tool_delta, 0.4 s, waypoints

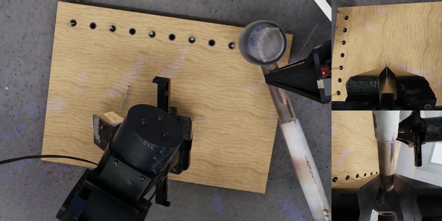R 108 588 -41, -86 48 -16, -46 -88 -15, 20. L 3 657 -108, 40 89 22, -4 26 -97, 1. Camera 708, -4 99 -14, 100 5 0

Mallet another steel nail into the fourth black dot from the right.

R500500500500500500480 L507460498531513593499
